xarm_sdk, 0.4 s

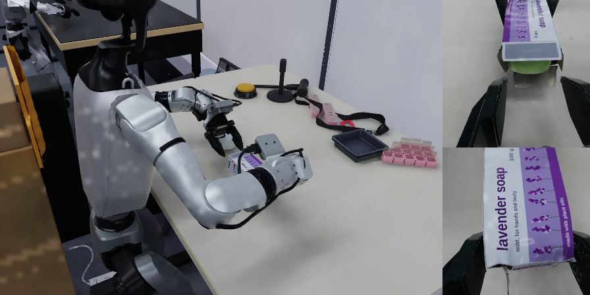R 249 -149 64, 5 76 -64, 100 -9 -2, 58. L 251 -27 76, -3 -93 -37, -100 3 2, 47. Camera -193 -736 612, 43 73 -53, 86 -50 0
right.set_servo_cartesian([248.9, -149.1, 64.0, -178.2, -49.9, 83.7])
right.set_gripper_position(606)
left.set_servo_cartesian([250.7, -26.9, 76.1, 176.8, -68.0, -88.6])
left.set_gripper_position(486)

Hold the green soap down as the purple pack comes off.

right.set_gripper_position(191)
left.set_servo_cartesian([249.1, -48.8, 58.4, 176.9, -66.1, -89.2])
left.set_gripper_position(551)
